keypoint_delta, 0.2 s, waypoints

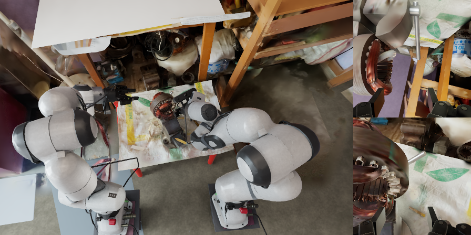R 12 993 633, -31 77 56, 86 -2 51, 60. L -238 955 701, 89 36 29, -36 14 92, 61. Camera 1212, -1 87 50, 100 1 0

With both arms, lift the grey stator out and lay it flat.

R492483505476480502483492508 L557520386472495534500497537
